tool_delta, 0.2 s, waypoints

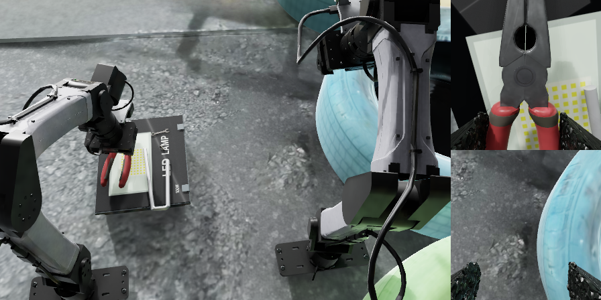R 215 518 538, -8 86 50, 99 -1 16, 65. L -247 762 494, 1 98 17, 100 0 -7, 52. Camera 850, 0 84 54, 100 0 0

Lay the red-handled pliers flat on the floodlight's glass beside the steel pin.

R500500500500500500501 L497498508500501497459
